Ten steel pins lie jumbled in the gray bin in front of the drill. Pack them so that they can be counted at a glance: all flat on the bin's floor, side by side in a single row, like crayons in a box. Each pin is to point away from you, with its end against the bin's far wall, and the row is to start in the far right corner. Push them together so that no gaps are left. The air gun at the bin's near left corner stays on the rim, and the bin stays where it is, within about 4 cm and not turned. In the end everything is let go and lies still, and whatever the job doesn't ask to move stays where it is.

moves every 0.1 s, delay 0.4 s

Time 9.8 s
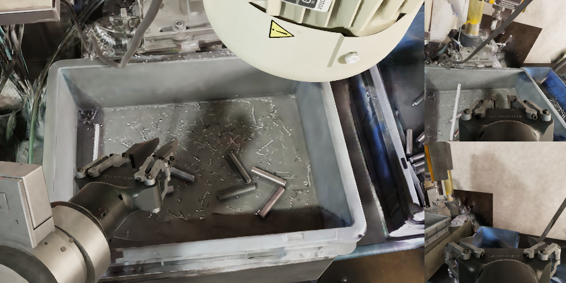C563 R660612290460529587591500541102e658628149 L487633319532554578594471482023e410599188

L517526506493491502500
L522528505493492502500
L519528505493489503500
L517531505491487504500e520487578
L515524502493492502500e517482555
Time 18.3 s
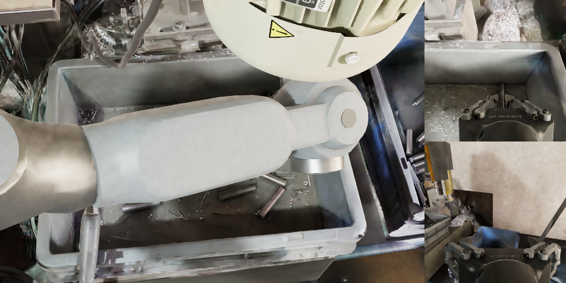C563 R660612290460529587591500541102e658628149 L523682359494582556600500510015e447588282

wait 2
L500493499
L500487497
L500487490500505499504
L502491482500510497500
L501494472500514496500
L501495465499518495500
L501496462499520495500
L500496463499519495500
L501498462498519495500
L500498464498519495500
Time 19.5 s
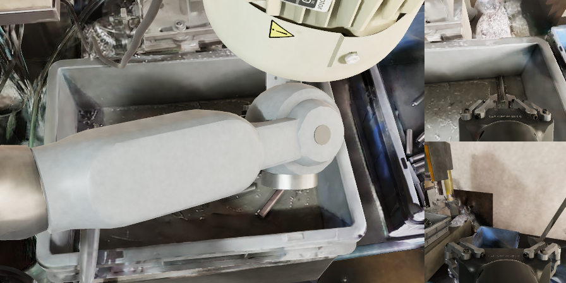C563 R660612290460529587591500541102e658628149 L523678351507582556600496495017e437586275

L500500467498517496500
L500501472498514497500
L501500477498512497500
L500499488499506498500
L499500491500504499500
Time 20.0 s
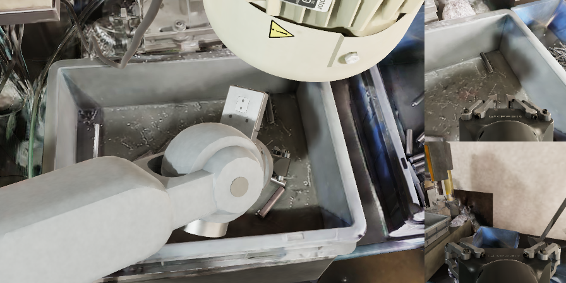C563 R660612290460529587591500541102e658628149 L522677332534582546590486459018e421588256

L500500489500506499500e498490494
L500501488499506499500e499487494
L500500493499505499500
L500500494499504499500
L498500496500503499500
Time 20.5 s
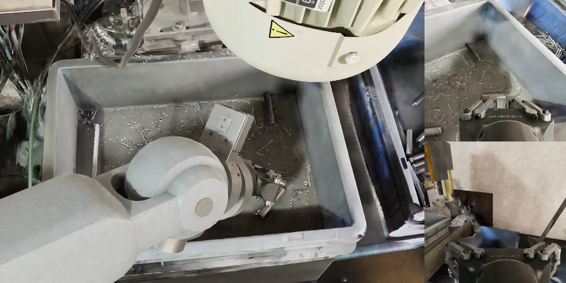C563 R660612290460529587591500541102e658628149 L522677324543581540583482448018e416589249

L499500495500503500500e501490498
L499501494499503500500e502487500
L501500495500503499500
hold
hold
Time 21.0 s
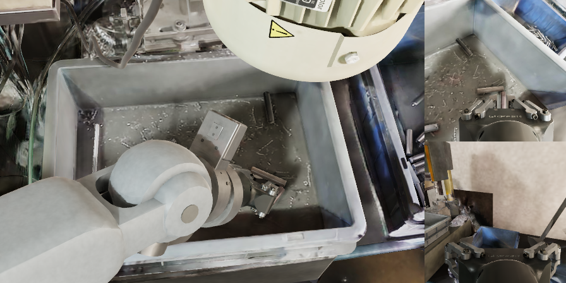C563 R660612290460529587591500541102e658628149 L522677320547581535578480441018e415587246

hold
hold
L504503503
L507508505
L506511505
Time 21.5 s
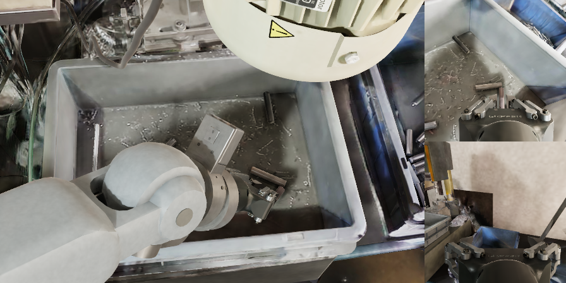C563 R660612290460529587591500541102e658628149 L522678319549581533576479439018e416584247

L503510504e509489514
L501507503e508486510
L500504502
L499502501500499501495
L500501501500499500495
L500500500500500500483
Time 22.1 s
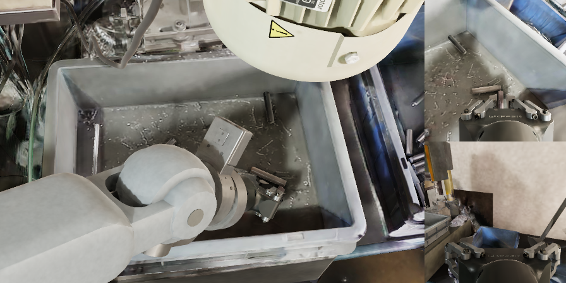C563 R660612290460529587591500541102e658628149 L525681320549580534576479439018e418582250

L500500500499500500486e503493503
L500501500499500500490e503493503
L499501501500500501490
L499501500500500500490
L498492501
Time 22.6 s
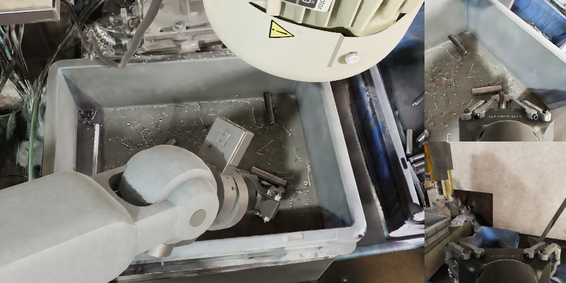C563 R660612290460529587591500541102e658628149 L525682320549581534577479439010e419580252

L497484502
L499486503
L502493501e502492500
L502498499e503493501
L502499499
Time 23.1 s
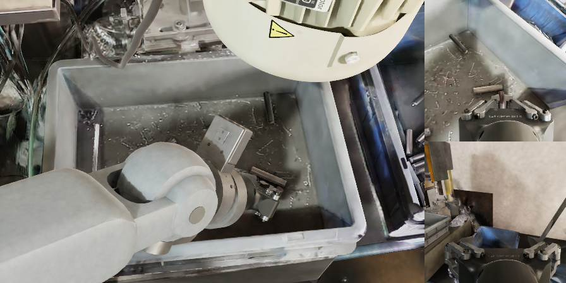C563 R660612290460529587591500541102e658628149 L524681320548581533577479439010e420579251

L502499499
L502498500
hold
hold
hold
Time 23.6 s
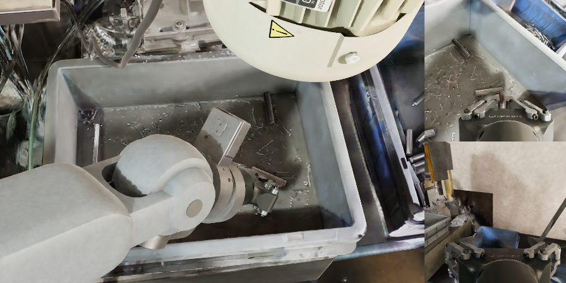C563 R660612290460529587591500541102e658628149 L524678321548581534577479439010e420577251

hold
L498499509501495501490
L497498518502490502490
L497496527502486504490
L497495533502483505490e519487523
L496495538503482505490
L494496538503482505490
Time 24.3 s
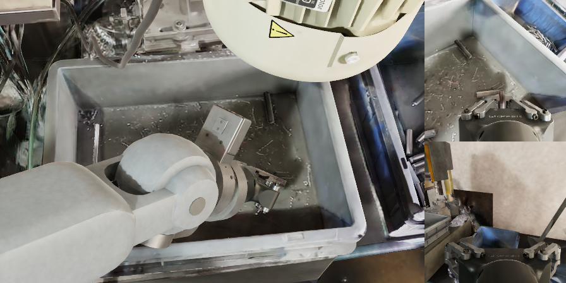C563 R660612290460529587591500541102e658628149 L524678323546581536580480443010e421576252

L494498537503481505490
L495498538502481505490
L496501537501482505490
L495501536502483505490
L496501525501489504490
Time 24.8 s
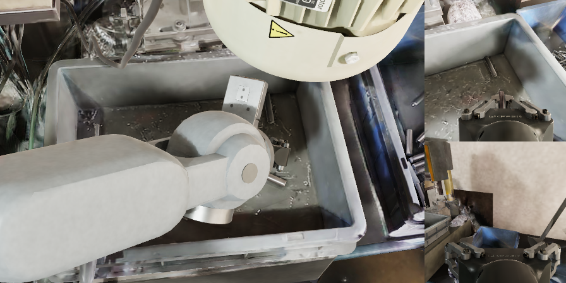C563 R660612290460529587591500541102e658628149 L521676340526582551595489471010e431571263

L497503520500492503490e511512514
L496505519500491502490e509517513
L498506516500492501490
L499504514501494501490
L498503511501495502490
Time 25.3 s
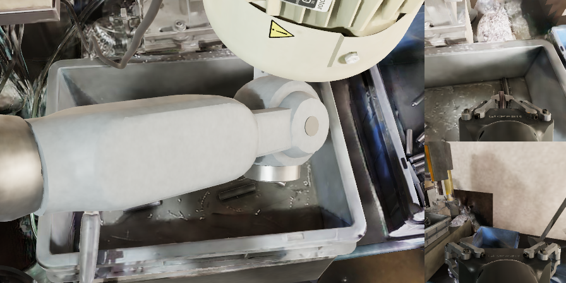C563 R660612290460529587591500541102e658628149 L519677355505583556600497497010e444570276

L498503508500496501490e503514506
L499501508500497501490e499517504
L498501505
L500502503
L500503503
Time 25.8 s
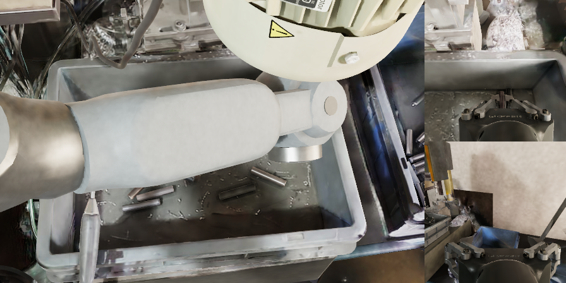C563 R660612290460529587591500541102e658628149 L519680361496583556600499508010e449575281

L500505503e497512501
L499504503e496514501
L498503501500499500514
L498500502
hold
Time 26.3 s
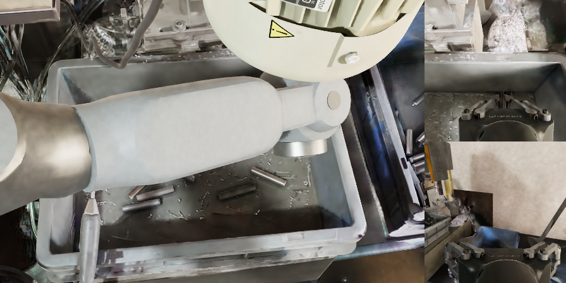C563 R660612290460529587591500541102e658628149 L519681363494582556600500510010e449580282

L499500501500500500494
L500500500500500500491
L500500500500500500493
hold
hold
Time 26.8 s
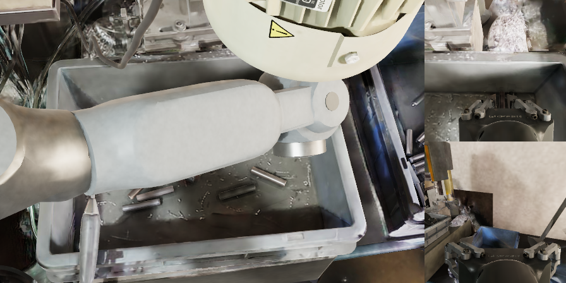C563 R660612290460529587591500541102e658628149 L518682363494582556599500510021e448582282

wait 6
L500494499
L500488498
L496488493499495499509
L491493488499491499509
L486496482499486498507e490511496
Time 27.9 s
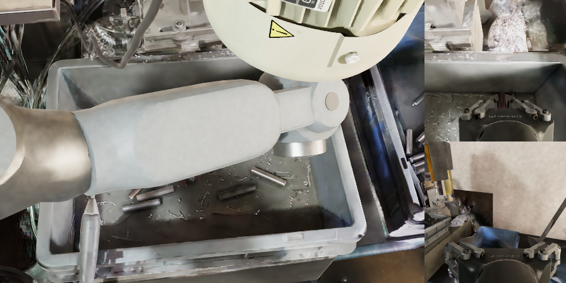C563 R660612290460529587591500541102e658628149 L518682363494583556599500511014e447582282

L483496478498483497500e488514495
L483498475497482496500
L483497476498483497500
L482497476498483497500
L482498476499482497500
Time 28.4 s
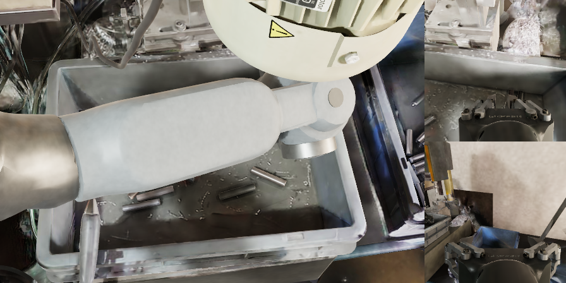C563 R660612290460529587591500541102e658628149 L511678357485584553595498530022e445583280

L481498478499482497500
L482499476499482497500e490506493
L481499477499482496500e489506492
L482501476499482496500
L482501478500483497500
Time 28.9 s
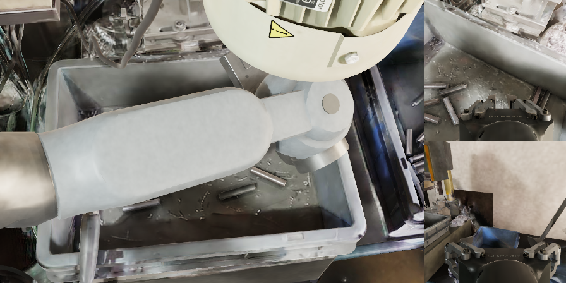C563 R660612290460529587591500541102e658628149 L501677345473586543580495560022e440585277

L486501482500487498500
L489501485500490498500
L494501491500494499500
L495501492500495499500
L494501492500494499500
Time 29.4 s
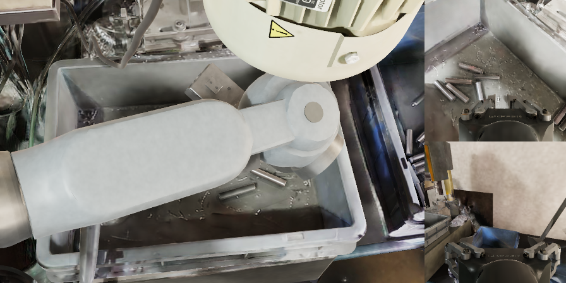C563 R660612290460529587591500541102e658628149 L492677335466588533558491581022e436587274

L493502492499494499500
L495502493499496499500
L495501494500496499500
L496501494500496499500
L497501494500497500500
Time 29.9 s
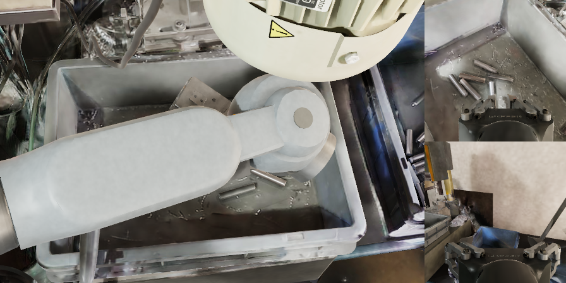C563 R660612290460529587591500541102e658628149 L488677332465588530549490587022e434586272

L496501494500497500500
L497501495499497500500
L498501497
hold
hold
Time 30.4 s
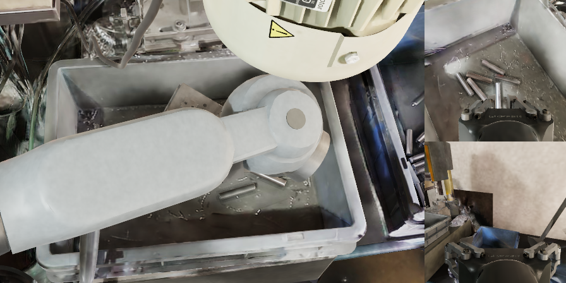C563 R660612290460529587591500541102e658628149 L486677329464589528543489590022e433586271

hold
L497505502
L494509505
L493511505
L494510503
L497507502e496512498
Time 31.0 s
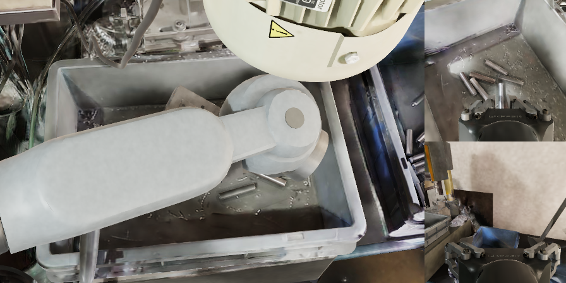C563 R660612290460529587591500541102e658628149 L485678329463589527541490591022e433585271

L498504502e496512498
L500502500500499499490
L500500501501499499490
L500500501501500500480
L501500501500501500485
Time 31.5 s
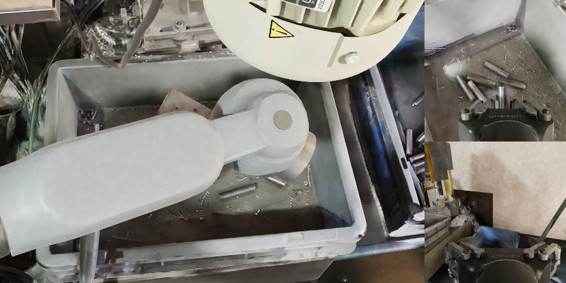C563 R660612290460529587591500541102e658628149 L483682330463589526541490591022e432588270

L501500500500500500490
L501500500500500500490
L500500500500500500490
L500492500
L499483499
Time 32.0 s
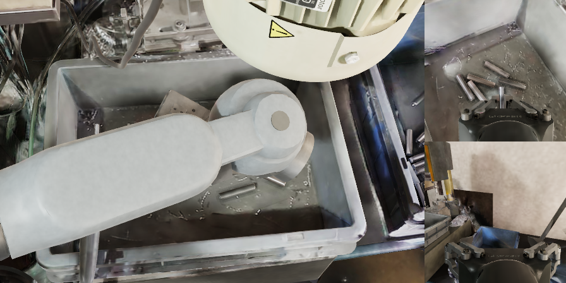C563 R660612290460529587591500541102e658628149 L483682330463589526540490591010e431589270

L499486499
L499496499
L498502497
L499501498
L499501498
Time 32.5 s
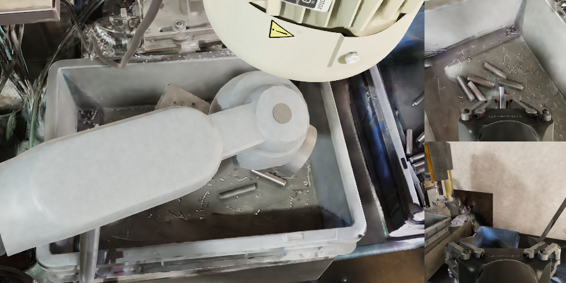C563 R660612290460529587591500541102e658628149 L483678330464589527540489591010e431587270

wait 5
L505499505500505500490
L510498509499510500490
L517497516499515500490
L521496520499517501490
L523496521499518501490
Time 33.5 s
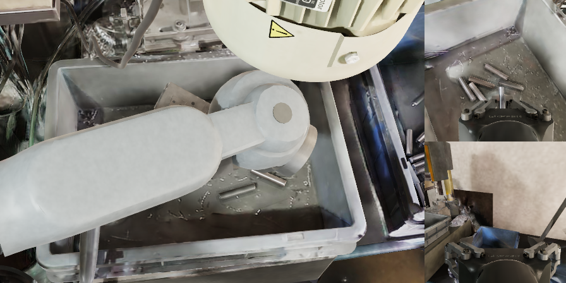C563 R660612290460529587591500541102e658628149 L483678330463589527541490590010e432586270

L523496521500519501490e506506507
L522497521500518501490e505507506
L523498521499518500490
L523497522499519501490
L521497522500518501490
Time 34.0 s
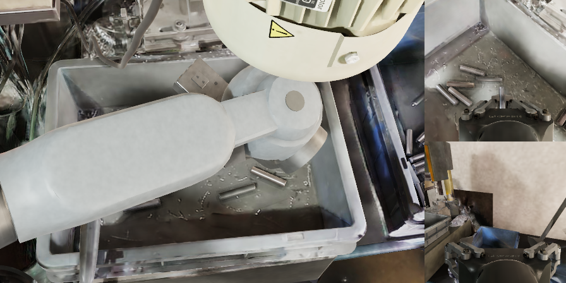C563 R660612290460529587591500541102e658628149 L492677337470589534566494575010e434586272

L522499522500518501490
L520500522500518501490
L520502522500518501490
L517504520500517502490
L511503514500511501490e505507505
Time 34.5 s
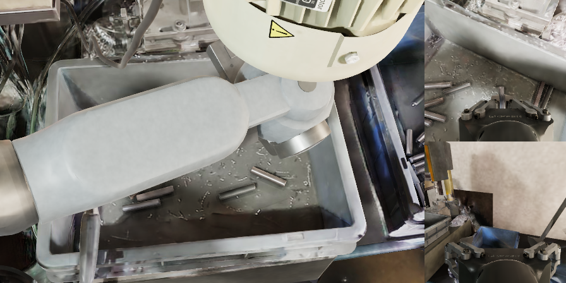C563 R660612290460529587591500541102e658628149 L504676348483590540589497546010e438588276

L507504512500508501490e503508503
L507505512500508500490
L508504512501507500490
L506503510501506501490
L505504507500505501490
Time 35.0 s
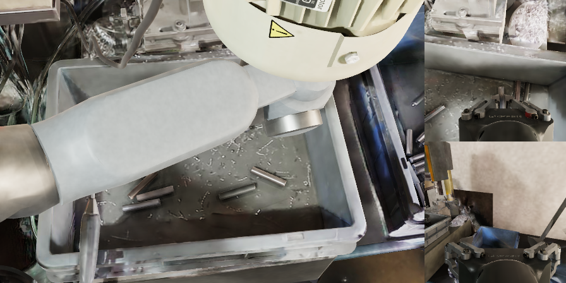C563 R660612290460529587591500541102e658628149 L511678355491590543597499523010e441588278

L504503506500504500490
L502504505
L501505504
L500506503
L501504504
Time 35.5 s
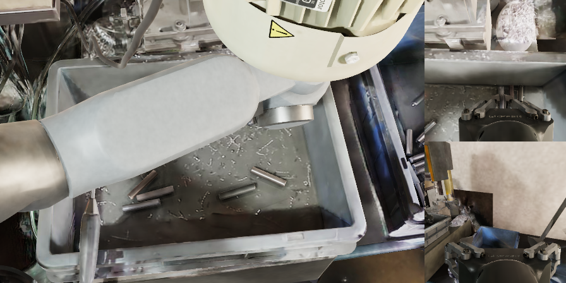C563 R660612290460529587591500541102e658628149 L514680359495590544599500512010e442590280

L501502503500500500514
L501501502
hold
L501500501500500500494
L501500501500500500491
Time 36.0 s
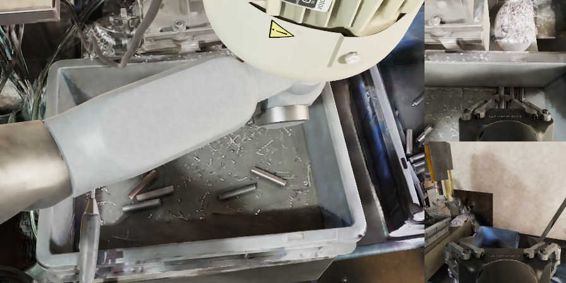C563 R660612290460529587591500541102e658628149 L514682360495590544599500511011e443591280

L501500500500500500493
hold
hold
hold
hold
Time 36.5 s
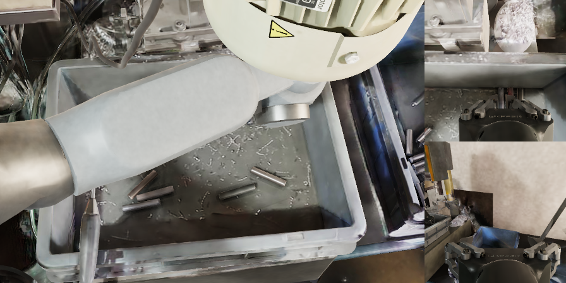C563 R660612290460529587591500541102e658628149 L514682361495590544599500511014e443591280

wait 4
L500494499
L500487498
L502486488502498500525
L503489478504496500525
L507495466504496500518
L507495463504495501505
L507495468503496501500
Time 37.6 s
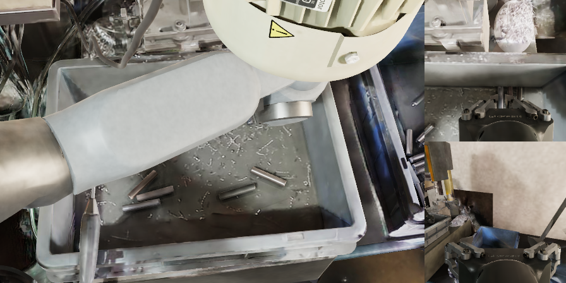C563 R660612290460529587591500541102e658628149 L514680359494590544599500512017e443590280

L507497468503496501500
L505498469504495501500
L507500468503497501500
L504501480e506487502
L503502485501498500500e507485503
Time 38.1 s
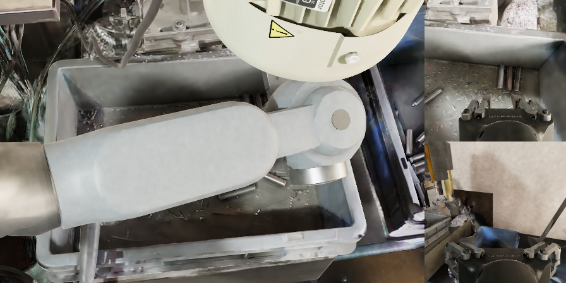C563 R660612290460529587591500541102e658628149 L516677345489587549598500522038e441589278

L501500487503497501500
L503502484
L502501487501499501500
L501501491e507488503
L501501493501499500500e508485502
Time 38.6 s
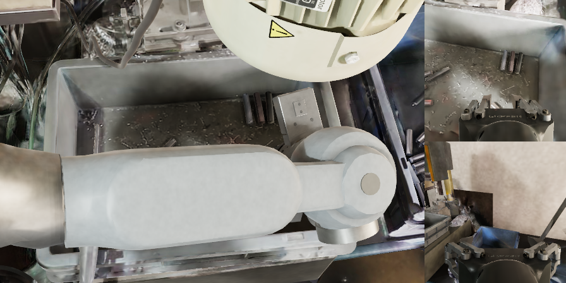C563 R660612290460529587591500541102e658628149 L518677334485584552596500529038e443585280

L501499495
L501500494501499500500
L501501494
L500501494501499501500e507491502
L500500496e508489502
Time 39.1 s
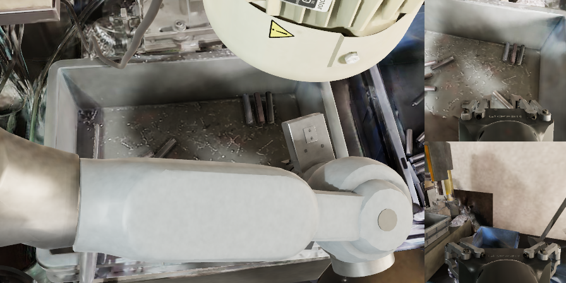C563 R660612290460529587591500541102e658628149 L519678328483583553595500531038e447581281

L501499498
hold
hold
hold
hold
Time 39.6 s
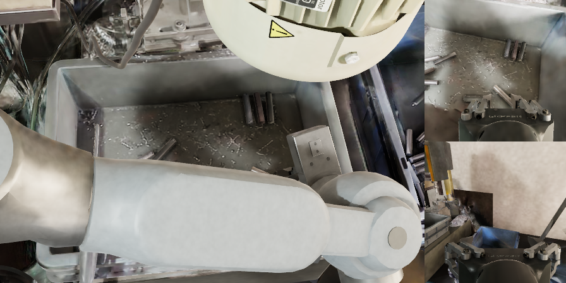C563 R660612290460529587591500541102e658628149 L520678326481583553595500533038e449579282

L499504504
L497509508
L496511509
L496510507
L498506504
L498504503
L499501502500500500462
